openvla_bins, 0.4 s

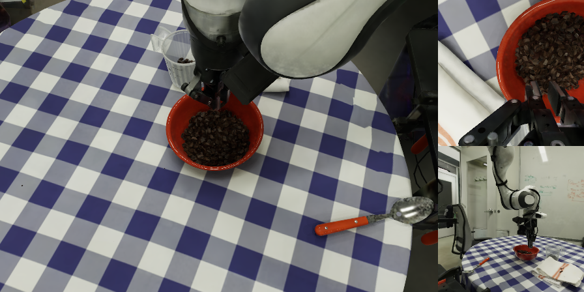R -1 -77 577, -1 46 89, -70 64 -33, 13. Camera 564, 0 -46 -89

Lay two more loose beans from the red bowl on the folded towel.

153 55 163 128 128 128 1
